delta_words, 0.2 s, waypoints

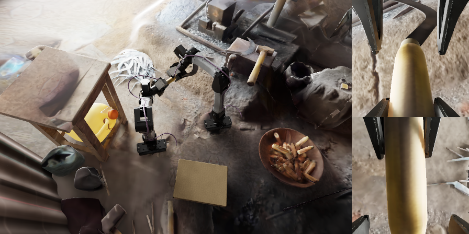R -14 1024 952, -51 86 -2, -61 -34 72, 58. L -67 1046 912, 69 18 70, 62 34 -71, 32. Camera 1280, 0 85 52, 100 0 0

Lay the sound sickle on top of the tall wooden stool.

R right 31 up 32 away 3 cw 2 close 1 L right 1 down 2 near 2 tipaway 0 close 32
